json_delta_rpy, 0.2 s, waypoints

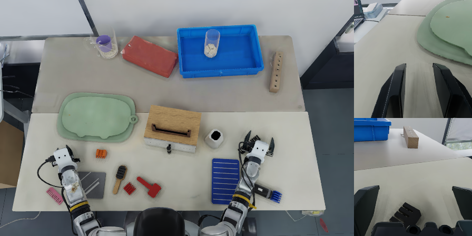R 380 -366 33, 92 -35 -17, -35 -93 6, 82. L 323 416 37, 82 46 -33, 42 -89 -19, 27. Camera 56 -44 1085, 35 1 -94, 1 -100 -1

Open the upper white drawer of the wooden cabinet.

{"left": {"position": {"x": 2.7, "y": -35.4, "z": 29.5}, "rotation": {"roll": 0.2, "pitch": -2.1, "yaw": -6.3}, "grip": 0.30}}
